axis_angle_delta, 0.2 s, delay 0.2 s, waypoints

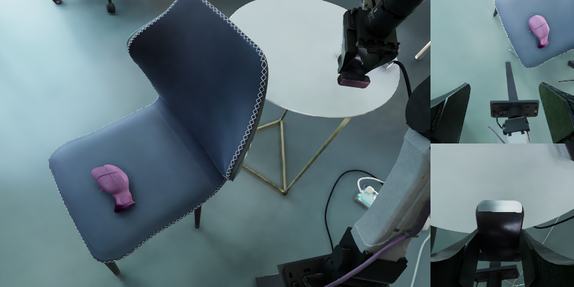R 398 -424 763, 22 -5 -98, -27 -96 -1, 48. L 280 332 899, 45 -1 -89, 0 -100 1, 87. Camera 31 -6 1162, 47 -16 -87, -19 -98 8

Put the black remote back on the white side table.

right position: 0.7 -1.7 -2.7; rotation: -0.12 -0.13 -0.98 4.8; gripper: 0.3
left position: 0.0 0.0 0.0
